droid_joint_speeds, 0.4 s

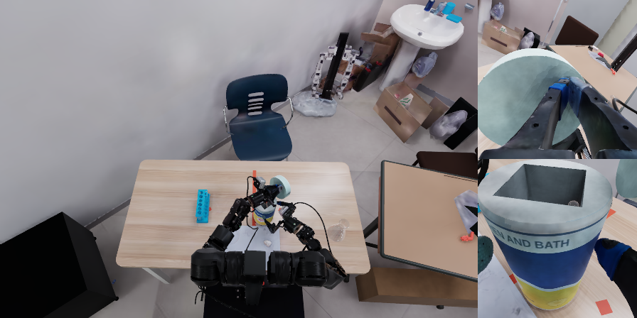R joints 8 35 -36 74 20 25 19, 323 -76 142, 65 73 -21, 75 -66 1, 92. L joints -27 -3 34 69 -46 -27 14, 378 -108 269, 49 -87 1, -79 -44 43, 0. Camera -186 32 1369, 54 3 -84, 3 -100 -2

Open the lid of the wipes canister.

[-0.28, 0.33, 0.15, 0.28, 0.23, 0.01, 0.08, 0.00, 0.07, -0.10, -0.03, 0.24, -0.09, 0.06, 0.12, 1.00]
